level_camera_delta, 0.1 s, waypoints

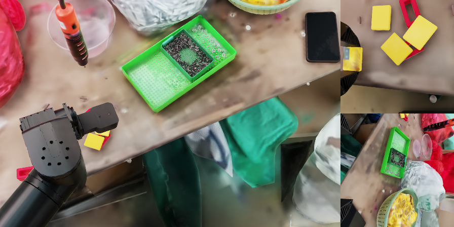R 361 752 346, -68 58 45, 57 1 82, 94. L -239 964 231, -11 99 -5, 41 0 -91, 39. Camera 986, 0 94 34, 100 0 0

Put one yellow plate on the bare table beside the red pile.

L500508500500500500494
